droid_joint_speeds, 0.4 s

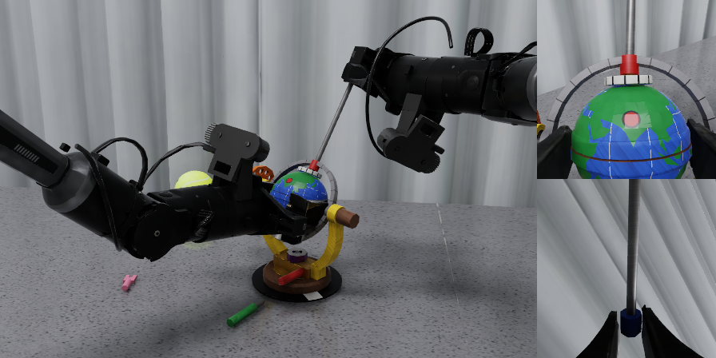R joints 12 98 -82 -78 -33 -75, 494 -91 256, 75 65 -6, -56 69 46, 14. L joints -36 106 -58 4 -34 -2, 430 -20 112, 78 -60 -16, -61 -79 -3, 73. Camera -311 -83 391, 94 12 -32, 13 -99 0

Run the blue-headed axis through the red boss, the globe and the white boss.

[0.00, -0.01, 0.00, 0.00, 0.02, 0.01, 0.89, 0.00, 0.01, 0.01, 0.00, -0.01, 0.00, 0.28]
